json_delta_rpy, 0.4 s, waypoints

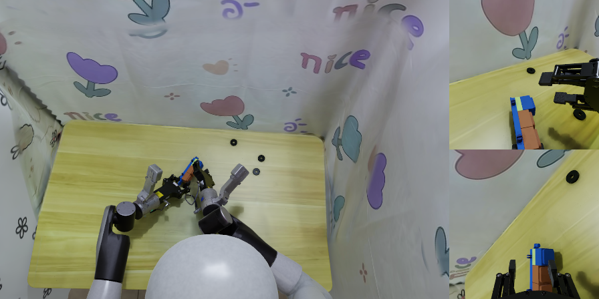R 477 53 101, 82 20 -53, -33 -58 -74, 46. L 452 121 30, 62 -62 -47, -63 -76 17, 28. Camera 68 -18 1248, 39 0 -92, 2 -100 1

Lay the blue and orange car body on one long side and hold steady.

{"right": {"position": {"x": 0.1, "y": -0.4, "z": -0.9}, "rotation": {"roll": -0.1, "pitch": 0.0, "yaw": 0.0}}, "left": {"position": {"x": -1.0, "y": -0.8, "z": -11.3}, "rotation": {"roll": 8.2, "pitch": -4.7, "yaw": -0.8}, "grip": 0.22}}
